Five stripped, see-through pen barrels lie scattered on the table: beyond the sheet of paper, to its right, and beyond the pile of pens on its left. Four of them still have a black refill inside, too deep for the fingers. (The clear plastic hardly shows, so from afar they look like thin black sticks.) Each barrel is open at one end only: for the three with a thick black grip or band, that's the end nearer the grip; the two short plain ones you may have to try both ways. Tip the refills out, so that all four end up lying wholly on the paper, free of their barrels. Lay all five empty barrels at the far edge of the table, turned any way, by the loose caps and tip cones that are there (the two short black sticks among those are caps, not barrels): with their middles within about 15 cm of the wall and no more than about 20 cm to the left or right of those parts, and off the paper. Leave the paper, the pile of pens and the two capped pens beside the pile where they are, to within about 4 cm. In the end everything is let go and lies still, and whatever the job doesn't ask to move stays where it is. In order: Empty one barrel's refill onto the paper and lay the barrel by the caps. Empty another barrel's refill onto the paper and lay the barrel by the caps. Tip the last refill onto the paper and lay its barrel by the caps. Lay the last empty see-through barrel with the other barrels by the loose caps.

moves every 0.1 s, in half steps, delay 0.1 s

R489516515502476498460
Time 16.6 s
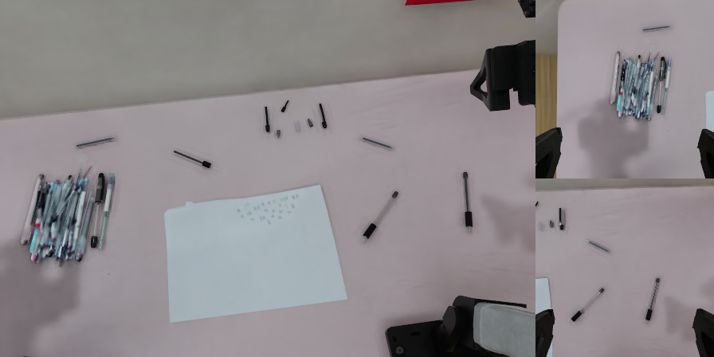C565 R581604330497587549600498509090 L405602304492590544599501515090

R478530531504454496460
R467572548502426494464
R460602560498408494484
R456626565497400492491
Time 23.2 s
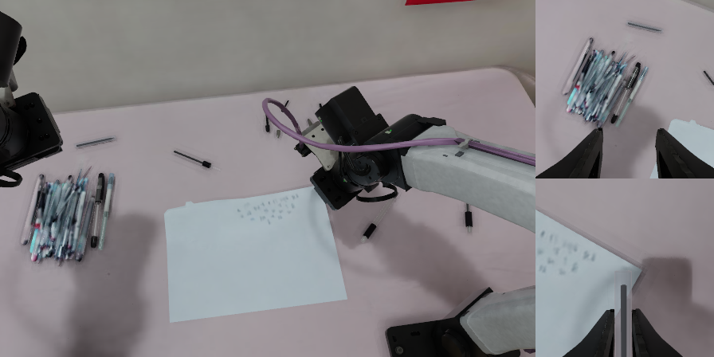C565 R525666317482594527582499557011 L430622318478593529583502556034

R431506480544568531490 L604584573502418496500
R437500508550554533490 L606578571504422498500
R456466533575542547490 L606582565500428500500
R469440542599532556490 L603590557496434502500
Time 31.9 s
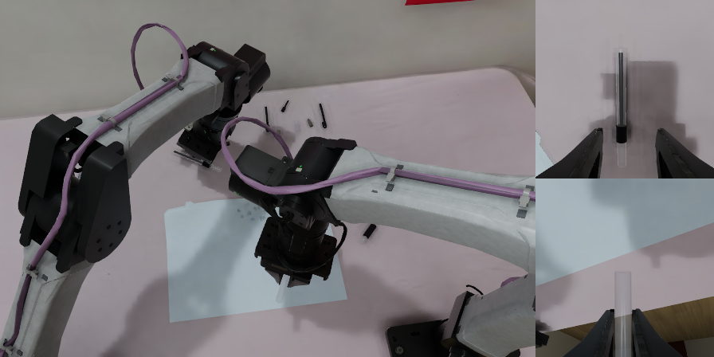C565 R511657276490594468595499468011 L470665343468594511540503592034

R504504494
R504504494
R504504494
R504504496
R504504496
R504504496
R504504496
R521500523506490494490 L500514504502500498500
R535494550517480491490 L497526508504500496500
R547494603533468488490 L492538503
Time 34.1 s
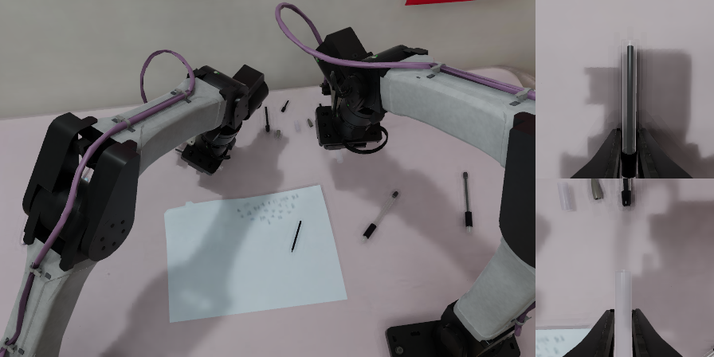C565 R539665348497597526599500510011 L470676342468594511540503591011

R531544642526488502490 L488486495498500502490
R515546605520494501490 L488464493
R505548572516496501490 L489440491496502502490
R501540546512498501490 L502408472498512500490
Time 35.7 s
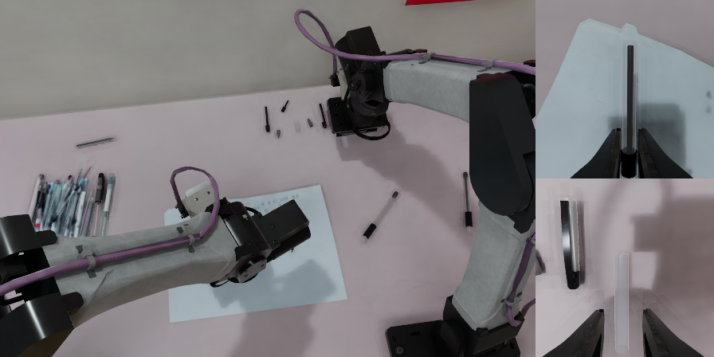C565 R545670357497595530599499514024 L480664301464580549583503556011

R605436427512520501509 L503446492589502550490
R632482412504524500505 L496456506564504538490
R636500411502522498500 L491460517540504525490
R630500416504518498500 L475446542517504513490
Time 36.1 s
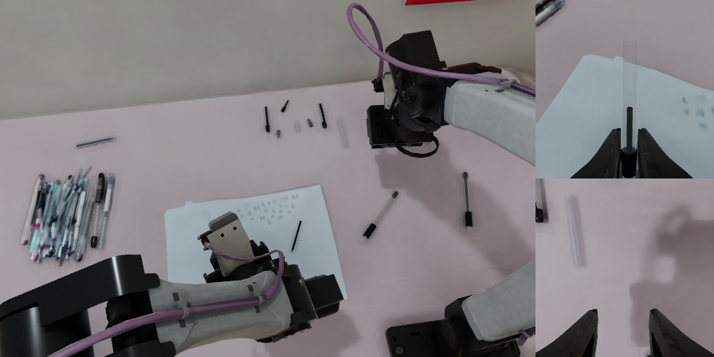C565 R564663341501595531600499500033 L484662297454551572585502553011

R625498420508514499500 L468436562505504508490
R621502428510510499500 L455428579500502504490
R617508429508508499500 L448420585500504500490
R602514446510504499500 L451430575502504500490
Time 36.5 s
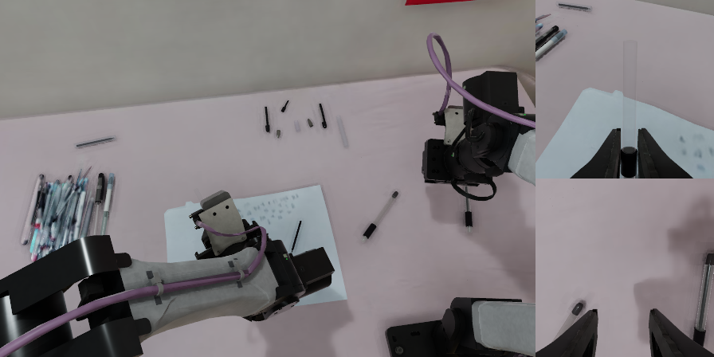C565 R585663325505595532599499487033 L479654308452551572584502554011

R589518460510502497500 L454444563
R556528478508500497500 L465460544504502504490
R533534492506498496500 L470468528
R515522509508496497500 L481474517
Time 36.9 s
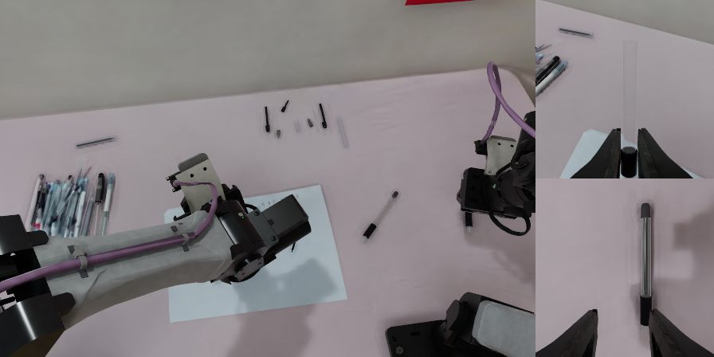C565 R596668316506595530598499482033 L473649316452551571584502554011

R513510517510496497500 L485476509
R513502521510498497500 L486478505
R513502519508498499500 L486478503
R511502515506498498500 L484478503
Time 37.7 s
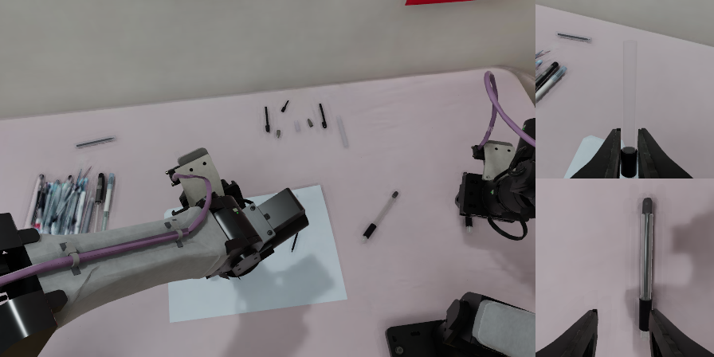C565 R596670317506595531599499483033 L473648317453551572585503553011

R511500513506500496500 L484480503
R511502513506500496500 L486480503
R511500513506500496500 L486480503
R511500513506500496500 L486480503
R511502513506500496500 L486480503
R511502513506500496500 L486480503
R511502513506500496500 L486480503
R509502513506500498500 L486480503
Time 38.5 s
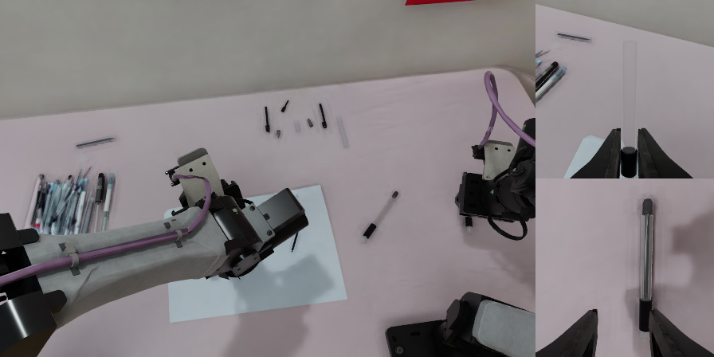C565 R596669317506595532599499483033 L473648317453551572585503553011

R509502513506500498500 L488482503
R509502511 L492488501
R507502508 L496496500
R506502506
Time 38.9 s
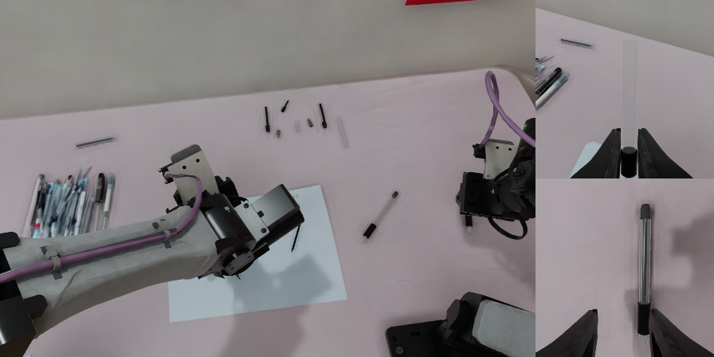C565 R597669318506594533599499483033 L471645317453549573584501554011

R506502506
R506502506
R506502506
R506502506
R519512523506502496500 L519506515480512495490
R530522536508502497500 L536512530463526490490
R534534538506504496500 L558522560441540478490
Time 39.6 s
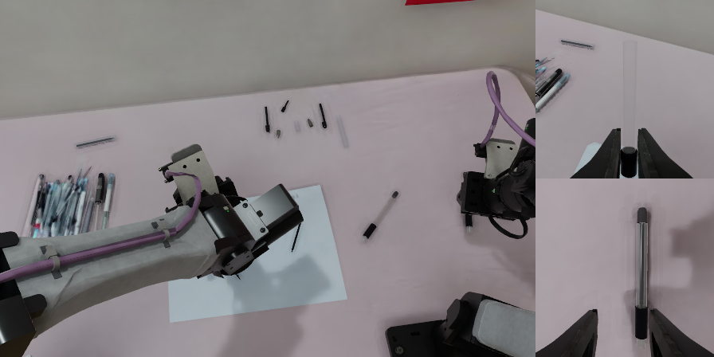C565 R598671319507594533598499482033 L471647318454553571586505551011

R536534538506506496500 L579528583426552467490
R524528528506504496500 L588540600418554463490
R515522519506502496500 L588564600412556466490
R506520504502500498500 L584594598415552477490
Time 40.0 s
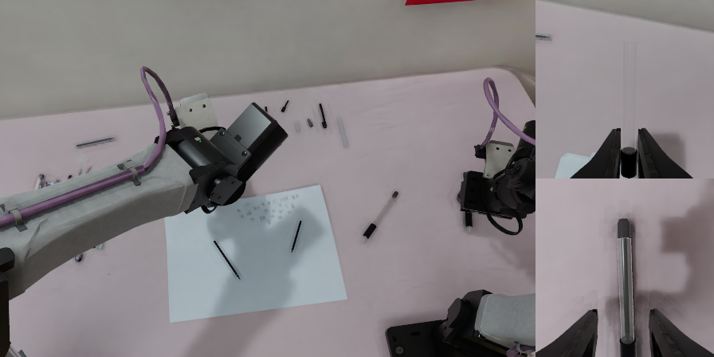C565 R601677322508594533598499480033 L478646338475579557593504535011

R499524492496500502500 L578608589421546481490
R495524482492500503467 L569608575445534484490
R494524476490500503467 L560602564465522486490
R497512488494500502487 L542590529479514491490
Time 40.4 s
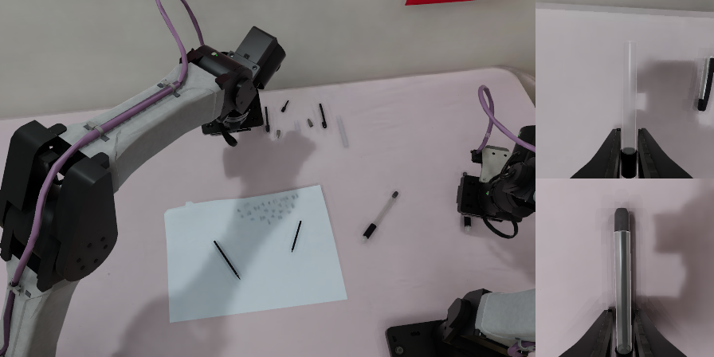C565 R601680320507595531598500480011 L487661358488592537598505520011

R498508494498500500490 L533580514489508491490
R500502498500500500490 L522564495490506493490
R502496502500500498490 L518550497495504492490
R499472490496504500490 L516552495492502493490
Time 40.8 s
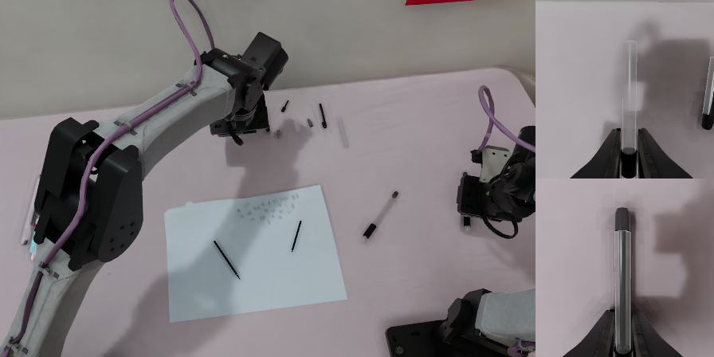C565 R601680321507595531598500480011 L489668359489593535598505518011

R493448478492508501490 L515556491490502493490
R463420476494514500490 L515554489490502495490
R437400484498518496490 L511556485488502495490
R397416485502518496490 L509558483486502497490
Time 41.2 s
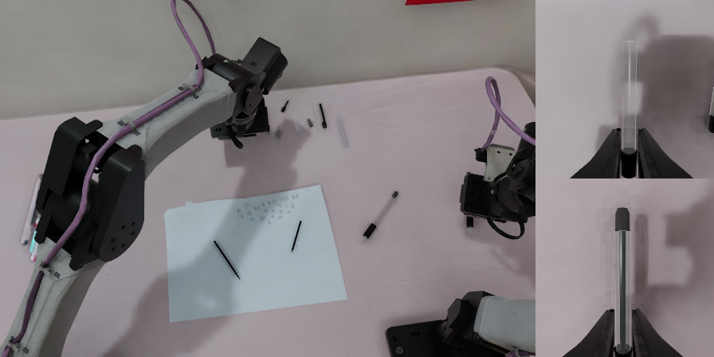C565 R596671319507595531598499478011 L488671359488594533598506518011

R377436478502520496490 L509560481486502497490
R367462473500522498490 L511552485488502497515
R367472473502524498490 L511544485488502497515
R367476479504524498490 L517502483492504493512
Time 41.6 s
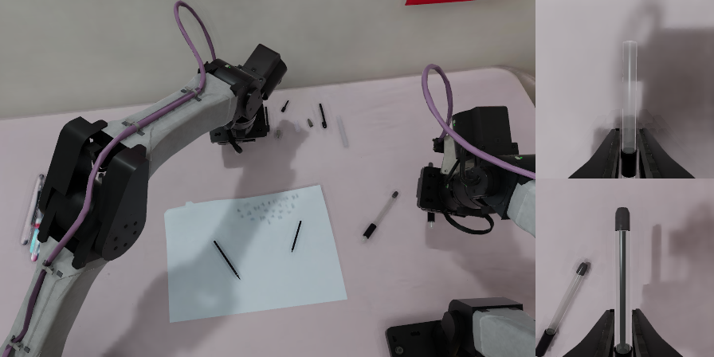C565 R570664315506595532599500483011 L488674358487594531598508517024

R367476487508524499490 L523462479497506492500
R362482491508522499490 L516424471498524494500
R360490491510522499490 L506390464500540494500
R358494493512520499490 L474390474504570498509
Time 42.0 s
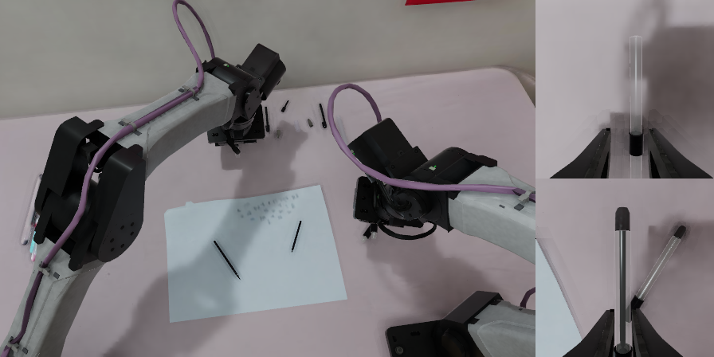C565 R545664311505595531599499485011 L486668355487594530599510511024

R356496497514518499490 L443412488506592500509
R366500503524516500490 L410452496506604504506
R373504508534514500490 L393478507506606506500
R407510516544514499490 L395486509508610507500
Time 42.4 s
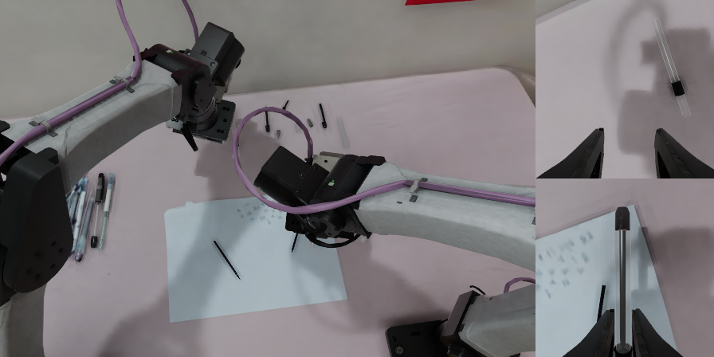C565 R521666307506593535599499485011 L470657350495594533595515471033

R430512526552514497490 L407480510512614505500
R468482528578516495490 L411476508514618501500
R488452525605516491490 L407476508516618499500
R495434508613510489490 L397480505518616495500
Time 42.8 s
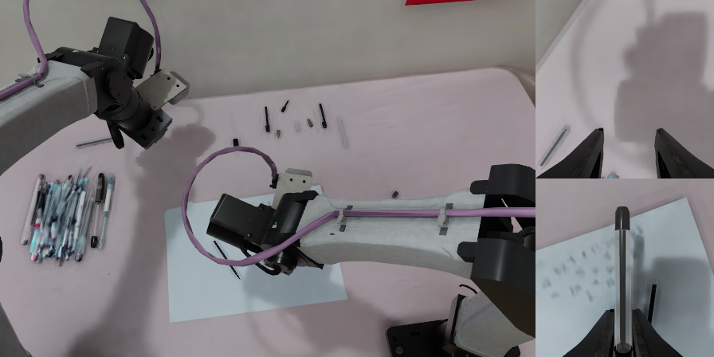C565 R512668307510580559599500483011 L448657349505595532570520431033

R502436498609506487490 L392486503518614495500
R503448508581500487490 L391492507518598493500
R505456518553498487490 L393496511519584491500
R505444548529496490490 L427516519515554489500
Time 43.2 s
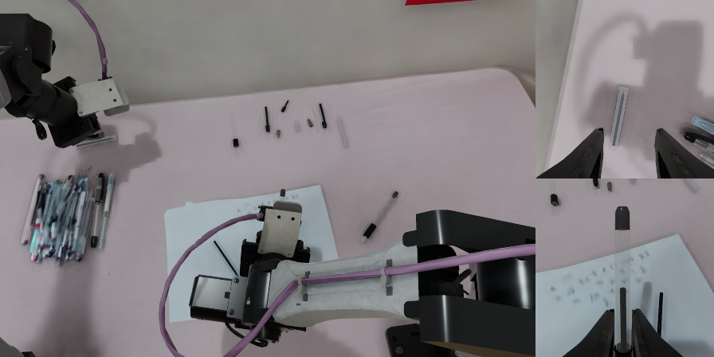C565 R510664305512553584599500485011 L422655348515594532536525410033

R506436569515494491490 L456542527511530487500
R510424591510496495490 L499560516505516486500
R510416599508496499490 L523562514503512484500
R508428587508496499490 L530544508503508484500
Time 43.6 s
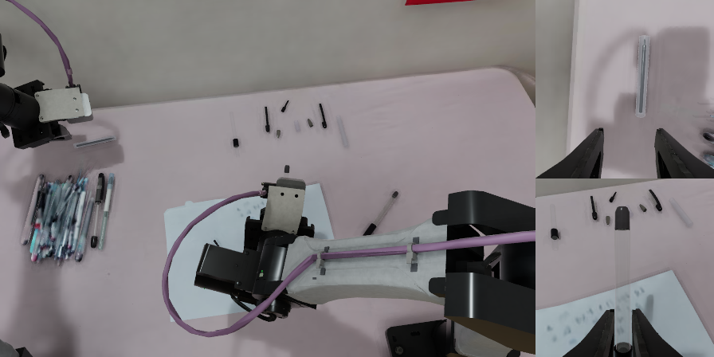C565 R512656317513550585599500484011 L413662349517593532528527408033

R509442573506496496490 L529528510501506482500
R509456551506498496490 L529516510501506482500
R508462535506500498490 L529512512501506484500
R503470520506500500490 L529512512501506484500
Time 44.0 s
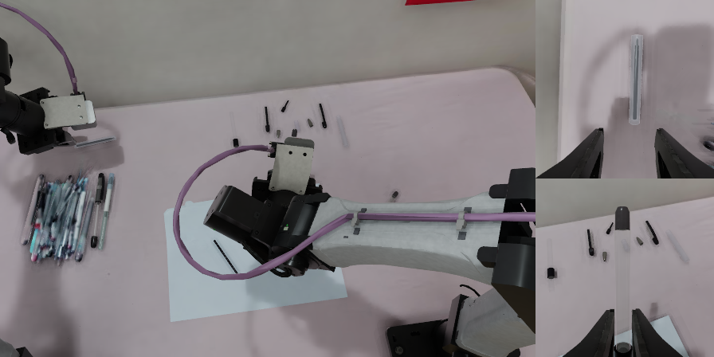C565 R515651327515550585599498484011 L413664348517593532528526408033

R499472512506500502490 L529512512501506484500
R497474508508502505490 L527512512501504484500
R497474508508502505490 L527510512503504484500
R497474508508502505490 L527510512503504484500
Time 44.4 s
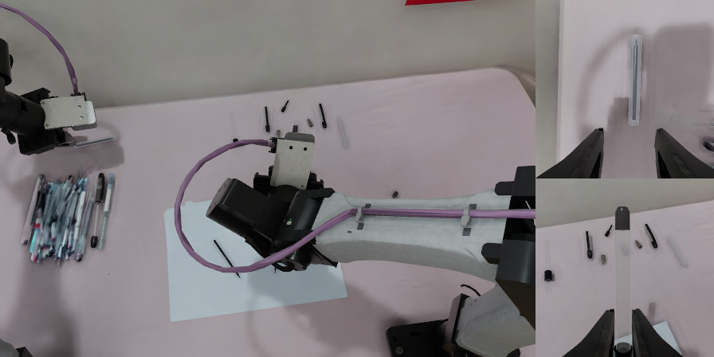C565 R515651327514550585599497485011 L413664348518593532528526408033

R497474508508502505490 L527510512503504484500
R497474508508502505490 L527510510501504484500
R499474508508504505490 L528510508501504484500
R499474508508504505490 L526510508501504486500
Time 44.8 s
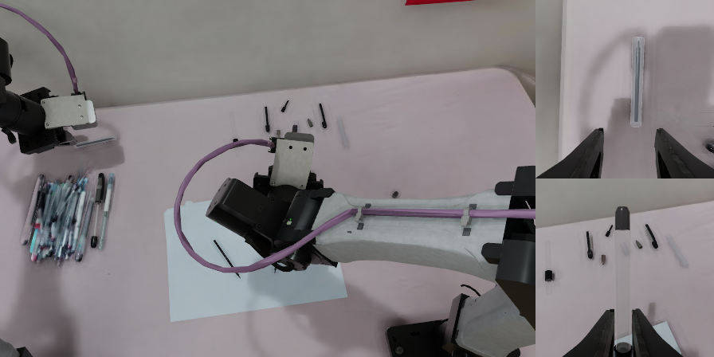C565 R515651327514550585599497485011 L414664349519593532528526408033

R499474508508504505490 L524508508501504486500
R499474508508504505490 L524508508501504486500
R499474508508502505490 L522508507501504488500
R499474508508502505490 L522508507501504488500
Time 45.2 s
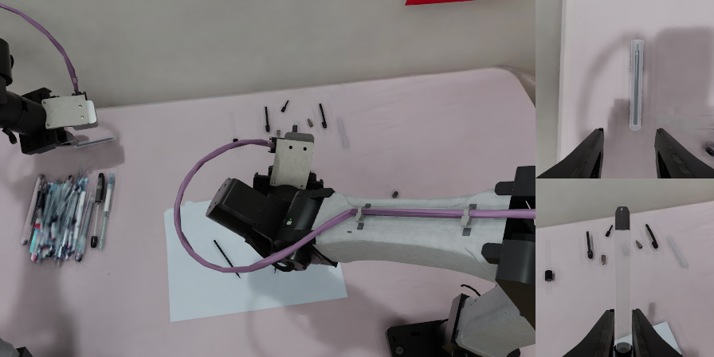C565 R515651327514550585599497485011 L414664349519593532528526408033

R499474508508504505490 L522506507501504488500
R500474506508504505490 L522506507501504488500
R500474506508504505490 L522506507501504488500
R500474506508504505490 L522506507501504488500
R500474506508504505490 L522506507501504488500
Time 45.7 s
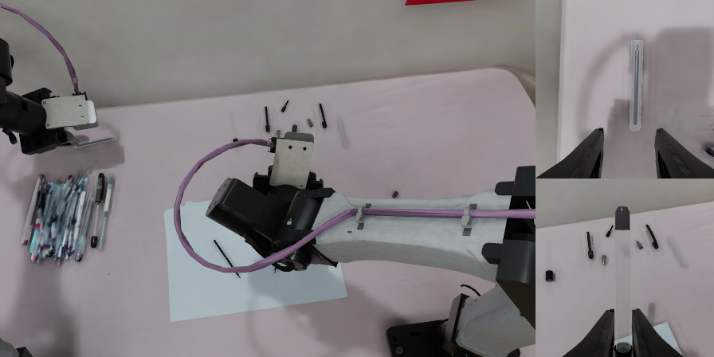C565 R515651327514550585599497485011 L414664349520593532528526407033

R500476506508504505490 L518504507501502490500
R500476506508504505490 L514500507503502492500
R500474506508504505490 L507494508
R500474506508504505490 L505494508
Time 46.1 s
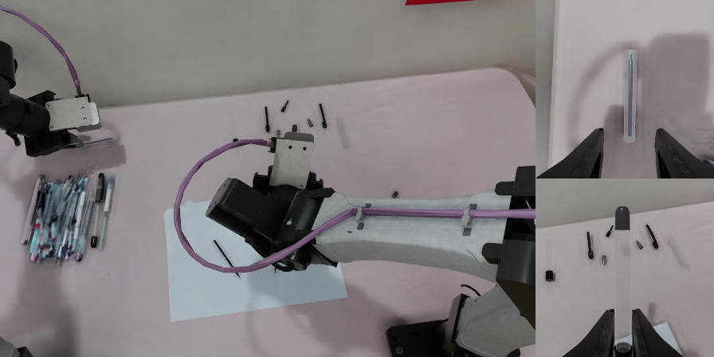C565 R515651327514550585599497485011 L416666349524592531528524407033

R500474506508504505490 L504494506
R500474506508504505490 L504494506
R500474506508504505490 L504494506
R505484518486486503490 L514508503490500497500
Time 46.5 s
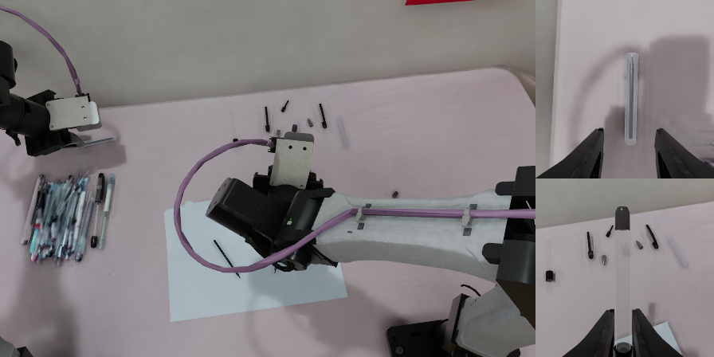C565 R515650327514550585599497485011 L416666349525592531528524407033

R508496531464468502490 L524520500478498495500
R540514561440456502490 L532530506474498492500
R563542576424446501490 L536536506472498492500
R583566585418444497490 L524530502482498495500
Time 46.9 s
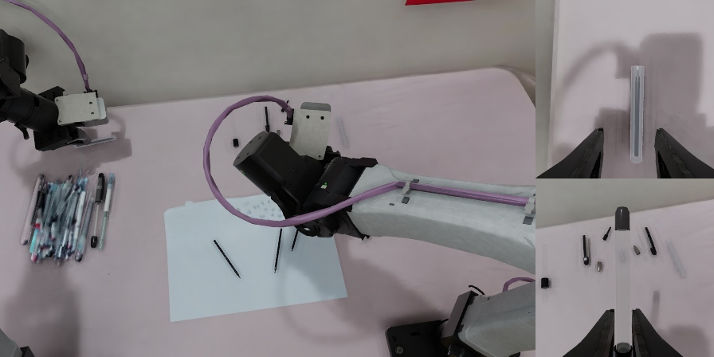C565 R525649338507567574600499492011 L420670352527593524527517405033

R581572585418444499490 L512524501490498497500
R566576592428448499490 L505518490492498497500
R566588596436454500490 L503520488492498499500
R553598582456464501490 L503524484490498499500
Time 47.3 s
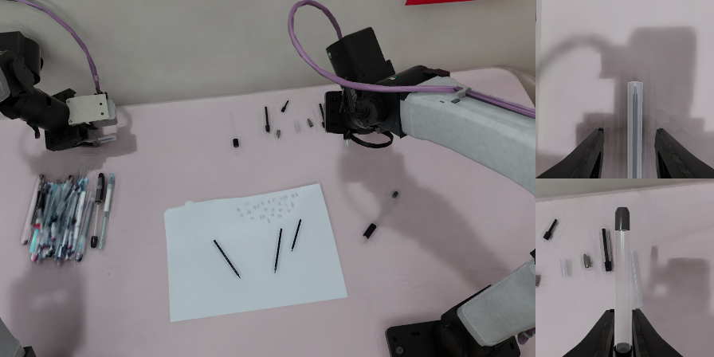C565 R544657359501588547600497504011 L421673353528594521527513405033

R544598571472474502490 L501526480488496499500
R518592537484482503490 L502528476488496501500
R499582522492486503490 L502530474486498501500
R486562507498490504490 L500532470486498501500
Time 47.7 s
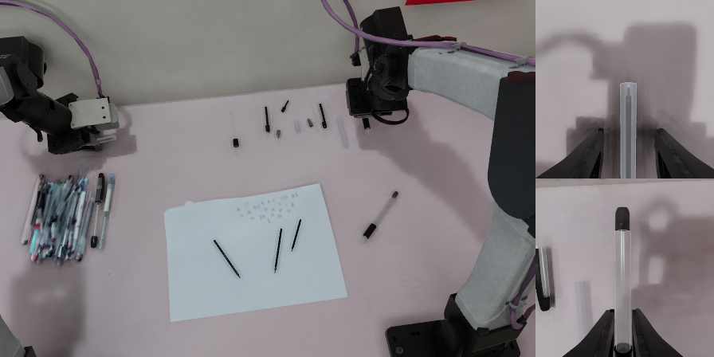C565 R553671367500593536600496509011 L421676352528594519527511404033

R486550503498492506490 L500532470486498501500
R488550493496494504490 L500540466482498503495
R493556486492494503490 L499546460480498503495
R494560476488494501490 L499546460480498503468
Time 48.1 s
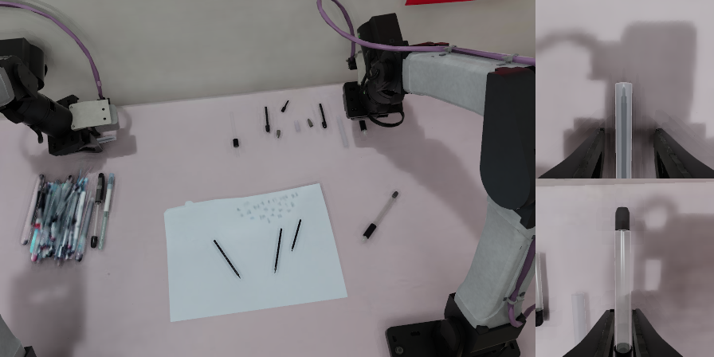C565 R552674368499593537599497510011 L421676351528594518527510404029

R496558472484494501490 L498548462482498503471
R494550476486494501515 L498548466484498503489
R495542478488494501515 L496548466484498503490
R496506472490496501513 L499514488494498502490
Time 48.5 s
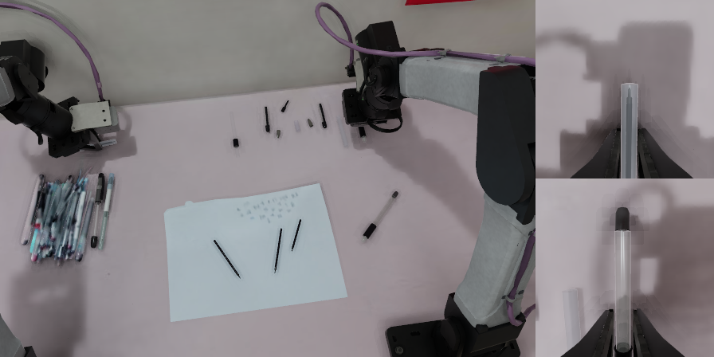C565 R552677367500594535599497510024 L422676350529594516527508404011

R498472464492500501500 L501482508506498500490
R506436436494518504500 L501460508504494500490
R512402415500536504500 L502438506504490500490
R512418383504564504509 L542412499504474500490
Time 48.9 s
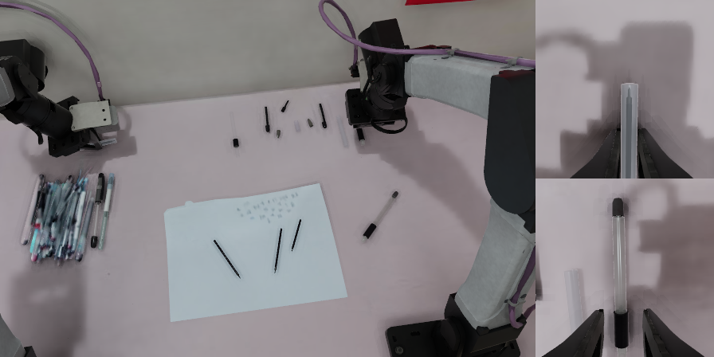C565 R554668361501594534600498503024 L421676351529594517529508405011

R511454360502586504509 L583388493506460502490
R514500339496598504505 L615390461506436500490
R521522333494604502500 L622408436504416500490
R522526339496598500500 L604444408500396498490
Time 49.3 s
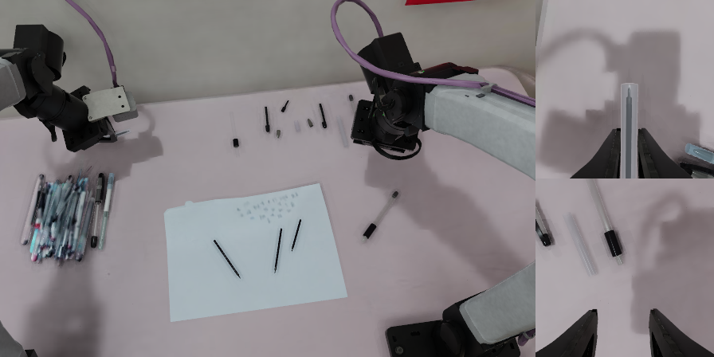C565 R554661338513593533593500464033 L439662344525594522546508412011

R520526345498592500500 L586464403500384496490
R516530369500570500500 L572478402502380496490
R513536389500552500500 L566482404504378494490
R513544425498530498500 L562488412510378493490
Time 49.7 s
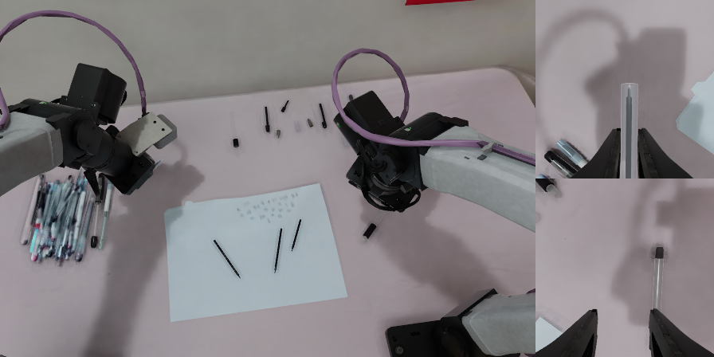C565 R554664318521594528576502435033 L456660324513596526581504442011

R511548453498514496500 L559494418515378491490
R512536475496506496500 L553500429527388488490
R509524485498500496500 L546504441539398484490
R507514490 L530506470551418485490
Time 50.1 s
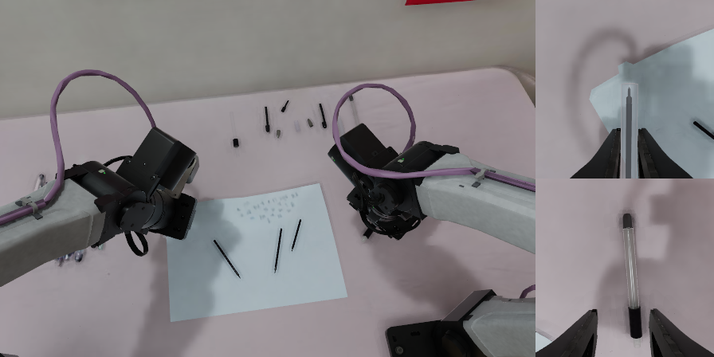C565 R555668312523594526572502431033 L468663306503594533598503482011

R507514490496498494500 L522502499559432486490
R507512488496498494500 L508472527587450486490
R507512490496498494500 L502444536611464487490
R507512488496498494500 L495436522617476491490
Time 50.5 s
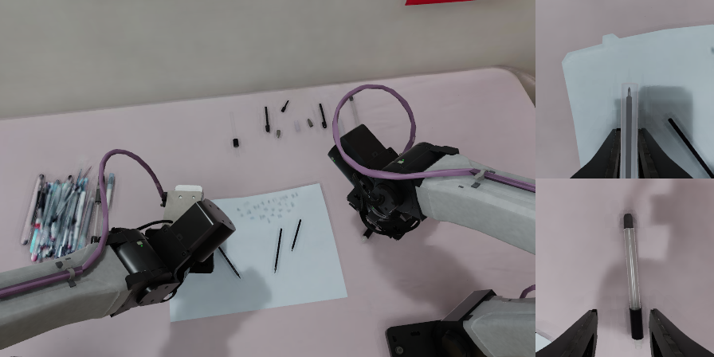C565 R555668312523594526572502431033 L472668299497582557600504501011

R507512488496498494500 L495424514615482491490
R507512488496498494500 L495434522585488493490
R507512490496498494500 L490452525554492499490
R507512488496498494500 L489444547528494502490
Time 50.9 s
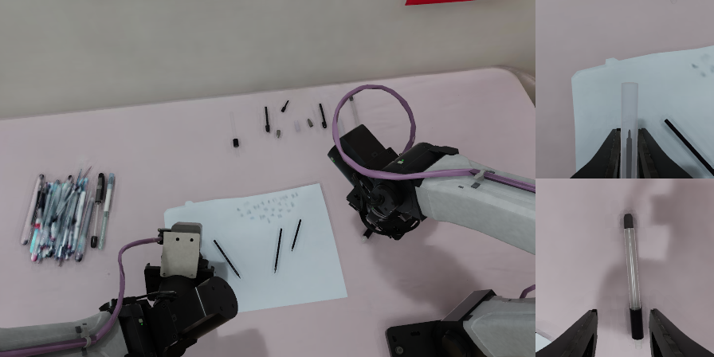C565 R555668312523594527572502431033 L472664297499555583600504499011

R507512490494500496500 L486438557512496505490
R507512490494500496500 L485426575508494503490
R507512490494500496500 L498416586506498496490
R507512490494500496500 L499428580506498498490
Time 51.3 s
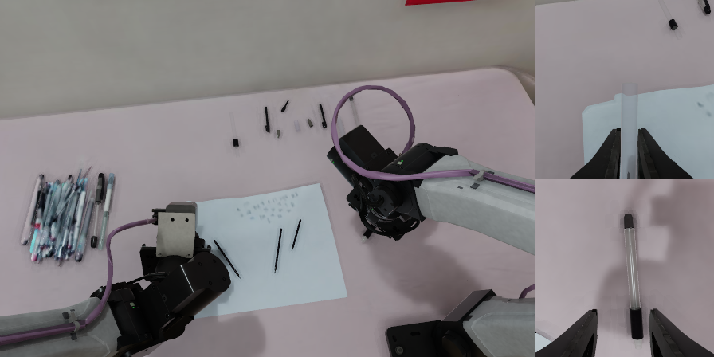C565 R555668312523594527572502431033 L471656307496552585600503503011

R507512490494500496500 L496442568506498500490
R507512490494500496500 L493456548506498500490
R507510490496498496500 L492464538506496500490
R507508492 L490472523506496500490
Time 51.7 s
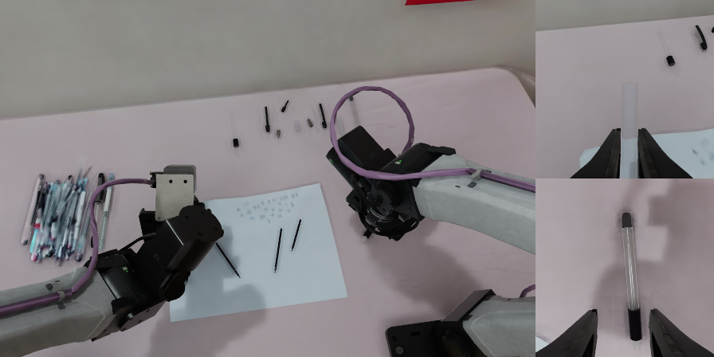C565 R556669312524594525572500431033 L471651316497552585600502503011

R504504494 L493476516506494500490
L493480510506494500490
L491480509506494500490
L491480509508494501490
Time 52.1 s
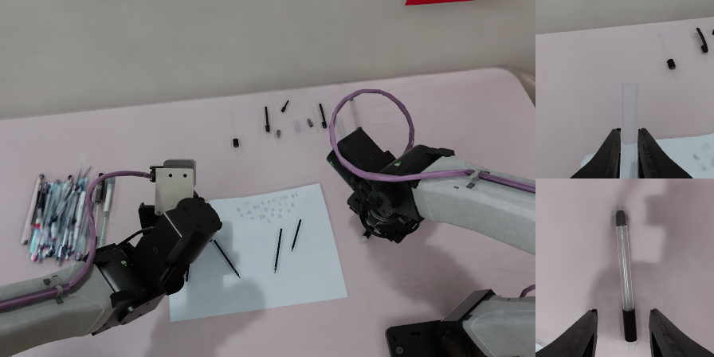C565 R556670311525594525572499431033 L471651316497553585600502503011

L491480509508494499490
L493478512508494499490
L493480512508494499490
L493478512508494499490
L493478512508494499490
L493478512508494499490
L491478511508494499490
L491478511508494499490
L493480510508494499490
L493480510508494499490
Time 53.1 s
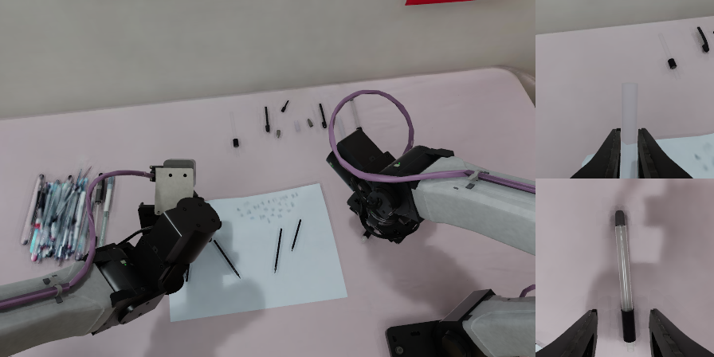C565 R556670311525594525573499431033 L471651316496553585600503502011

L493480510508494499490
L493480510508494499490
L493480510508494499490
L493480510508494499490
L493480510508494499490
L495482508506496498490
L498484506506496498490
L500488504
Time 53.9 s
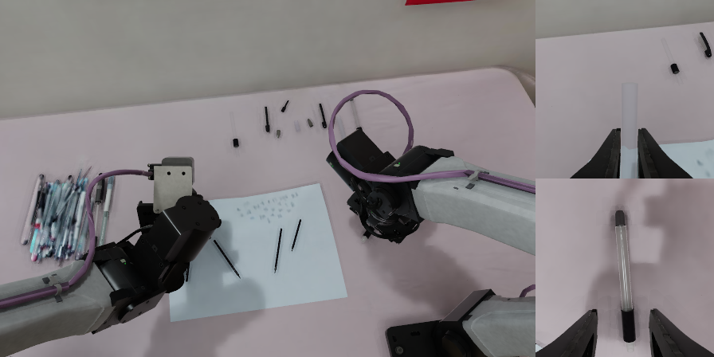C565 R556670311525594525573499431033 L470649317495551586600503505011

L500492502
L500494500
L502494500
L502496500
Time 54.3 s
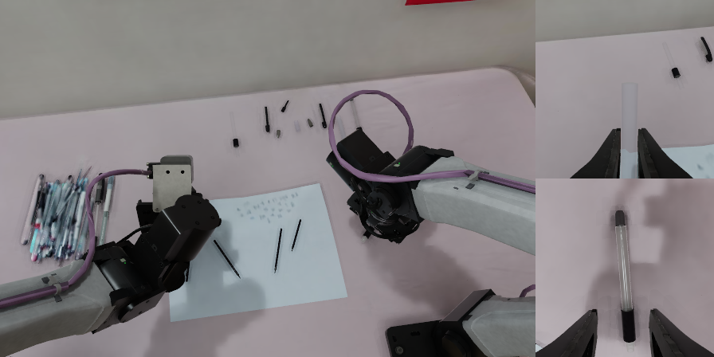C565 R556670311525594525573499431033 L470649318494550586600503505011

L502496500
R499512512502496502500 L500510500478502503490
R498524524504490504500 L500524502458502505490
R506534526504488502500 L508534527432498504490
R510540525502490502500 L514556539410494502490
R509540517500496502500 L518578557398492499490
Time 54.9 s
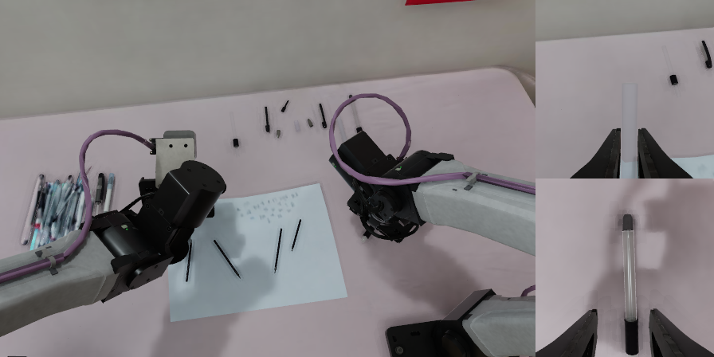C565 R557673313524593528576500435033 L472645328492564576600502508011

R503536510498500502500 L518592557392490497490
R502532498494500502500 L520600561404490496490
R505530488490502501500 L524602566416492493490
R510530477486502501467 L521606547442494494490
